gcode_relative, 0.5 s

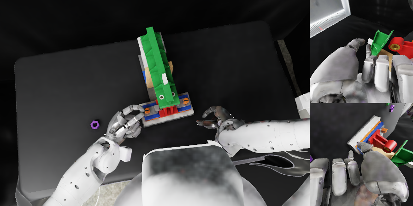R 334 -154 102, 8 54 -84, -54 73 42, 28, tips -44 -77 196, -40 -113 195, -23 -78 94, -2 -80 88, 17 -86 79. L 364 71 251, 16 -86 48, 71 -24 -67, 10, tips -48 86 187, -47 106 188, -27 82 91, -7 83 86, 12 89 76. Camera 188 52 1101, 23 -3 -97, -13 -99 0

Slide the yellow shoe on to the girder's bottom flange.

T1 G91 G1 X-15.4 Y-3.1 Z-12.4 A0.4 B5.0 C-2.3 S30.1
T2 G91 G1 X0.0 Y0.0 Z0.0 A0.0 B0.0 C0.0 S11.4
